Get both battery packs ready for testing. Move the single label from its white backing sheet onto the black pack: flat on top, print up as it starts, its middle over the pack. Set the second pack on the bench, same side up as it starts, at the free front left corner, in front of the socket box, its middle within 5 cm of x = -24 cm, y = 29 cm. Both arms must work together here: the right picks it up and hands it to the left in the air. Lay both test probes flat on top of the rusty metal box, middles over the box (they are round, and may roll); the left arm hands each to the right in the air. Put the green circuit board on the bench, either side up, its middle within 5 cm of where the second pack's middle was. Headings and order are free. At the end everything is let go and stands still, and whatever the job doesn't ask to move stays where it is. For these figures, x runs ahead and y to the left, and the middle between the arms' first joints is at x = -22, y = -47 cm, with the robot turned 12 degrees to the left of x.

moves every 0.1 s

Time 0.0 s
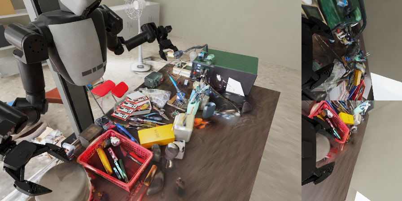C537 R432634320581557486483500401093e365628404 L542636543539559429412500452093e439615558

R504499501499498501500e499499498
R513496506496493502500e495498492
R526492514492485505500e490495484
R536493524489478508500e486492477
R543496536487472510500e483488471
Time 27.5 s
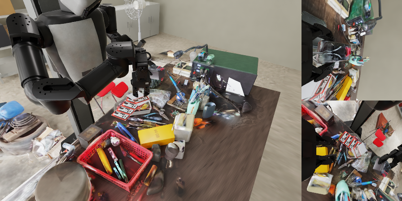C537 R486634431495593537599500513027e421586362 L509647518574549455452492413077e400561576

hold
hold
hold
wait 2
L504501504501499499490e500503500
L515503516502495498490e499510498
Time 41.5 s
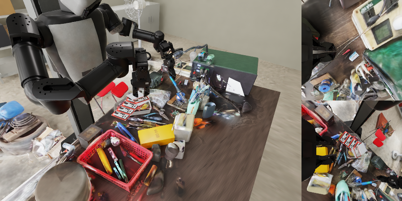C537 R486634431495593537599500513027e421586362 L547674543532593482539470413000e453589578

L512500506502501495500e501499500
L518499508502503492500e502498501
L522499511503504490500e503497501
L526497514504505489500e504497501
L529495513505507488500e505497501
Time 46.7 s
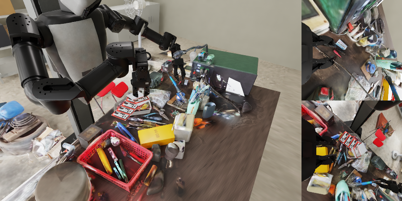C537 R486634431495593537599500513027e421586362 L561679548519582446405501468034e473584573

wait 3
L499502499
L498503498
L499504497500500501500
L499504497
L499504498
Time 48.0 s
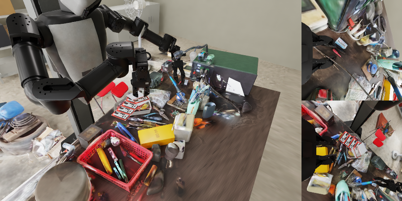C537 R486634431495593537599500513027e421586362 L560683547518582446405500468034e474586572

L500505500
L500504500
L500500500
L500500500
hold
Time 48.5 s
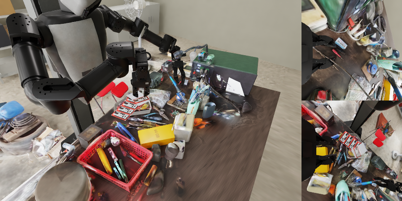C537 R486634431495593537599500513027e421586362 L561683546518582445405500468034e474587571

hold
hold
L500500501
L497499500
L495499499
L495500498
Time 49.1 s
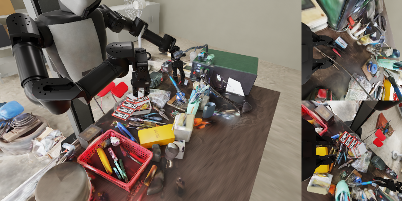C537 R486634431495593537599500513027e421586362 L559683546518582446405500468034e473586572

L496500498
L495499498
L495499498
L496500498
L497500498
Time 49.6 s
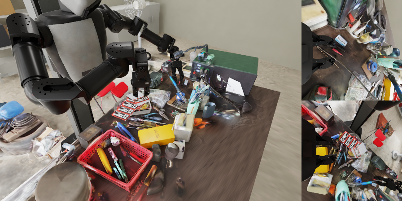C537 R486634431495593537599500513027e421586362 L557683545518582446405500468034e471585574

L496499498
L495499498
L496500498
L497500497
L497499497
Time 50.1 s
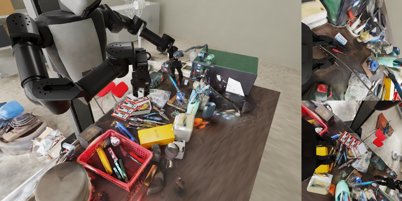C537 R486634431495593537599500513027e421586362 L555683545518582446405500468034e470584575

L496499497
L498500498
hold
hold
hold
L503499499499500499494
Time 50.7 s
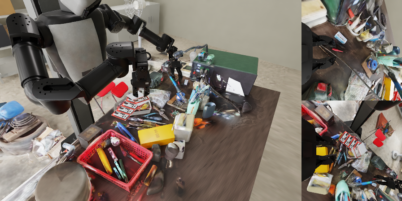C537 R486634431495593537599500513027e421586362 L555683544518582446405500468034e469584575

L504499498499500499494
L504500498499500500490
L504500498500500500492
L503500499500500500473
L501500500500500500476
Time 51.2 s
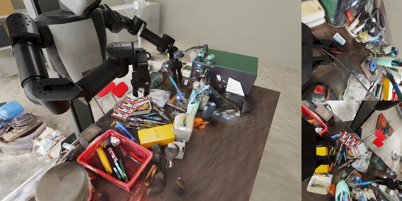C537 R486634431495593537599500513027e421586362 L556683543519581445405500468013e470585574

L500500501500500500485
L500500501500500500491
L500500501500500500491
L500500500500500500491
L500495500
L500491500
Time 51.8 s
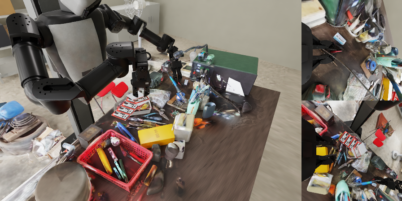C537 R486634431495593537599500513027e421586362 L556682543519581445405500468010e469584575

L493487500
L485486501
L477485502
L474484502
L484489501
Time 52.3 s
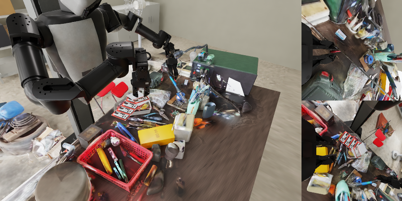C537 R486634431495593537599500513027e421586362 L547675544518581445405500468010e461579581

L496495501
L501498500
hold
hold
L500498497e499499501
L498493492499498501491e495498502
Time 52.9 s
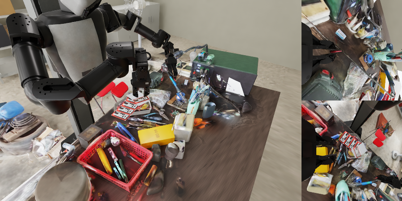C537 R486634431495593537599500513027e421586362 L546674544519581445405500467010e458578581

L494486486498496502491e489497504
L490478480498495503491e484496505
L485471478498495504491e480494506
L480465478499496505491e478491507
L473462482502496505491e476488507
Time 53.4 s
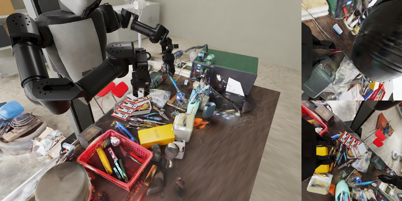C537 R486634431495593537599500513027e421586362 L538662535517582446409491459010e450575584

L468461485504497504491e474485506
L465464490506498504491e475484505
L464469495507499504491e478485504
L467474498507500503491e481486503
L473481500507500502491e486488502
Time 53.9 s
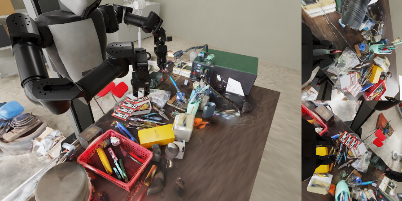C537 R486634431495593537599500513027e421586362 L522648532512589455412489454010e439568586

L483489500505500501491e492492501
L494495500e497497500
hold
hold
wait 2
L500501497e500502500
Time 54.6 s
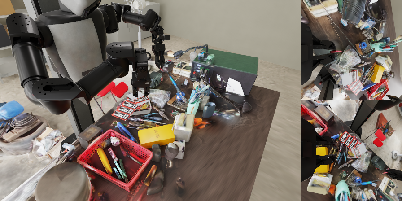C537 R486634431495593537599500513027e421586362 L518645532511591459412490454010e438567587

L499504490498499500491e502507499
L498509479496499500491e503513498
L496514468494500501491e506519496
L495516457493500501491e509525495
L493517447493500500491e512529492
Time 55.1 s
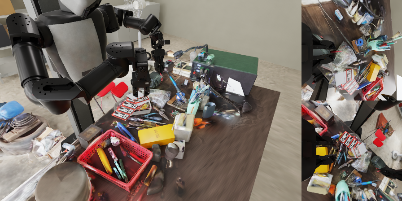C537 R486634431495593537599500513027e421586362 L517650521512588453413487453010e439573585

L490515439492502500491e514531490
L486513433492504501491e518532488
L484510430493505500491e522533485
L480506428494506500491e524532483
L476503428495508499491e527530480
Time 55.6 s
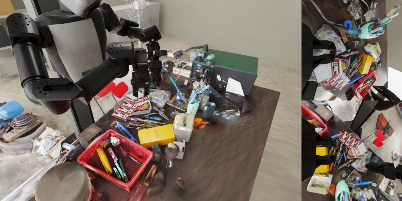C537 R486634431495593537599500513027e421586362 L509657486510581443410482459010e450591578

L474499432496510498491e528527479
L470496437497511498491e529524478
L470493444498511496491e530519477
L470492452500512495491e529515478
L471492461501512494491e529512478
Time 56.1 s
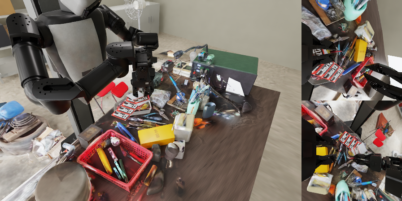C537 R486634431495593537599500513027e421586362 L495655458504580440404487476010e463601567

L474492468501512493491e526508480
L476494475501511494491e524505482
L481495482502510494491e521503485
L485496488502508494491e518501487
L489496491501506495491e513500491
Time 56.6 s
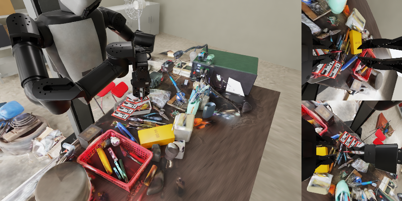C537 R486634431495593537599500513027e421586362 L486652449504581441400498491010e473604559

L493498496501504498491e507500495
L497500499e503499498
hold
hold
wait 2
R500504503502500500500e498506502
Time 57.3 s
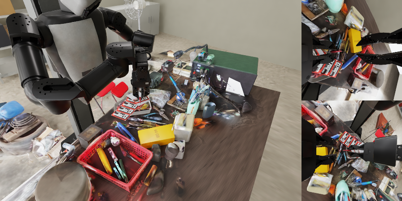C537 R486634431495592538599500513027e420587362 L484652448503581441400500494010e475604558

R500513511509501501500e490523507
R499524519516503502500e480541514
R496532520519505503500e471549519
R494532517518506503500e470544519
R494523510513505503500e477529514
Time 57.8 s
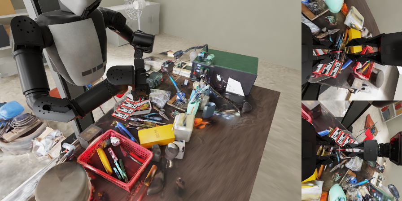C537 R486645438496581559600499508027e411603368 L484652448503581441400500494010e475604558

R496510504506503502500e489513507
R500502502
hold
hold
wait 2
R499503502
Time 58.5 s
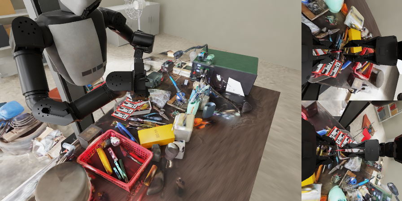C537 R485647440497578563600500506027e408606370 L484652448503581441400500494010e475603558

R499505503
R498505505
R498505505
R498505504e502495496
R499504504e502494494
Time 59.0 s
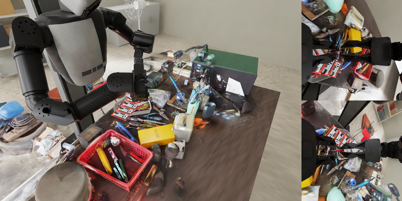C537 R485649442497577563600500506027e408607370 L484652448503581441400500494010e475603558

R499503500
R499503501
R499504501
R499504502
R499504503
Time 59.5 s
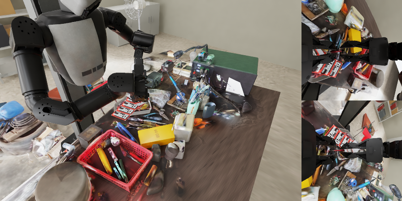C537 R484651442497578563600500505027e408606369 L484652448503581441400500494010e475603558

R499504504
R499504503
R499504503
R499504504
R499504504
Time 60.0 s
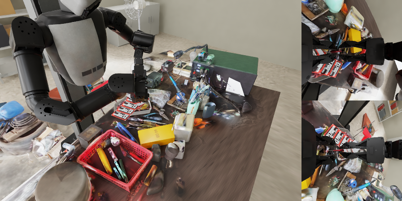C537 R484653444497578563600500505027e408607370 L484652448503581441400500494010e475603558

R499503502500499500474e502497498
R499501501500499500474e502497497
R500500498499500500483
R500500498499500500493
R500500499499500500493
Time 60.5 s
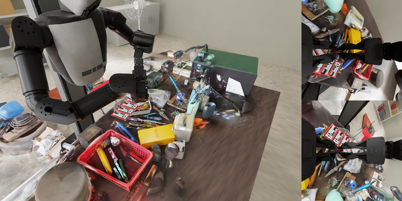C537 R484653445496578563600500506009e409606370 L484652447503581441400500494010e475603558

R500500499500500500493
hold
hold
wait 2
L500500500500500500519
L500500500500500500519
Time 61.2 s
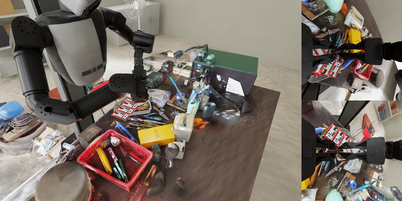C537 R484653444496578563600500506009e409606370 L484652447503581441400500494017e475604558

L500500500500500500516
L500500500500499500507
hold
L499499498
hold
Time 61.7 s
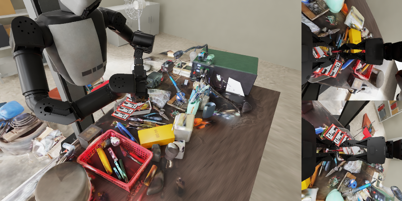C537 R484653444496578563600500506009e409606370 L484652448503581442400500494028e475604557

hold
L500491505
L500482510
L502479510e509479514
L503481509e512471518
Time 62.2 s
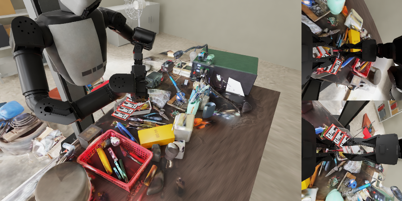C537 R484653444496578563600500506009e409606370 L483645451503581441400499494028e476600560

L504486512
L502486509
L502492505e504482510
L502498502e504485508
L499501502
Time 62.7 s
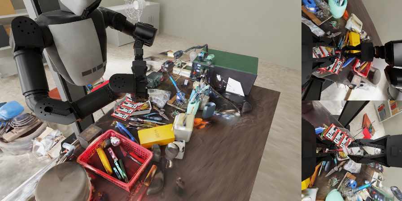C537 R484653444496578563600500506009e409606370 L485641453504581441400500493028e480592564

L498500501
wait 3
Re499501500
R498499502502501500493e494505502
R496497504505502499493e487510504
R494496504508504499493e480515505
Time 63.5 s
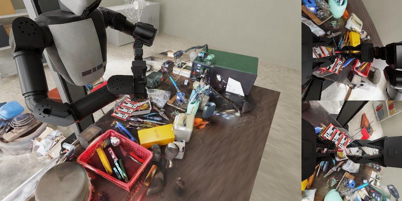C537 R483652446497575566600499505009e407608371 L484641454504581442400500494028e480592565

R493496501509506499493e473518507
R492496499510507498493e467520510
R490497496511509498493e461521512
R487500490511511499493e455520514
R484503483510512499493e450518516
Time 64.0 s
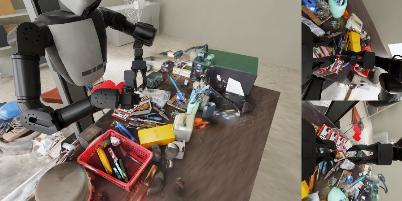C537 R479650445509562578600496492009e390618376 L484641454504581442400500494028e480592565

R480506477508514499493e445514517
R475509471506515500493e442509518
R470512467504515500493e440504520
R465516463501515501493e439498520
R458518461499514503493e440492520
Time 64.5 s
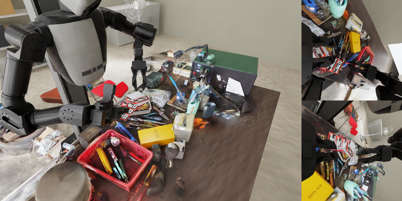C537 R466654431529554579595496468009e361622386 L484641454504581442400500494028e480592565

R453518461497513504493e442486519
R450518462495511505493e444481517
R447516464493509506493e448476516
R447513467492508506493e452473514
R448511471492506506493e457471512
